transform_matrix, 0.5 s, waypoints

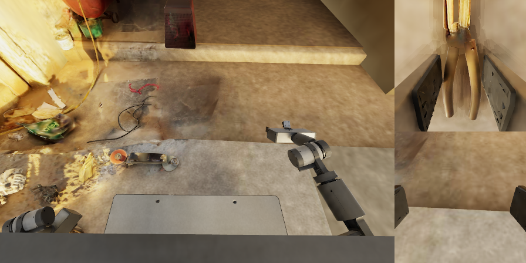R 614 -388 223, 72 0 -70, 0 -100 0, 86. L 188 537 20, 0 1 -100, 89 -46 0, 32. Base. Camera 150 -2 895, 56 0 -83, 1 -100 0
right matrix: 0.695 -0.003 0.719 0.614 0.000 -1.000 -0.004 -0.388 0.719 0.003 -0.695 0.223; gripper: 0.086
left matrix: 0.459 0.888 0.004 0.188 0.888 -0.459 0.006 0.537 0.008 0.001 -1.000 0.020; gripper: 0.032
base: 0.000 0.000 0.000

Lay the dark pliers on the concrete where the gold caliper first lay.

right matrix: 0.696 -0.003 0.718 0.614 0.001 -1.000 -0.004 -0.387 0.718 0.004 -0.696 0.223
left matrix: 0.457 0.890 0.001 0.230 0.890 -0.457 0.008 0.522 0.008 -0.003 -1.000 0.060; gripper: 0.000
base: 0.000 0.000 0.002
